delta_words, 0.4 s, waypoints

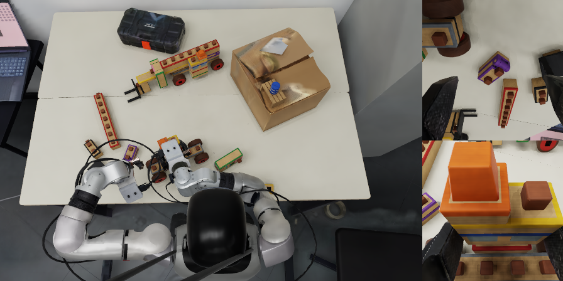R -142 924 292, -37 50 79, 91 0 42, 63. L -268 908 208, -11 97 22, -91 -1 -42, 77. Camera 1034, -1 95 32, 100 1 0

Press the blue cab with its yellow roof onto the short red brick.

R right 1 down 4 near 1 tipaway 0 close 40 L left 2 away 1 tipaway 0 open 2
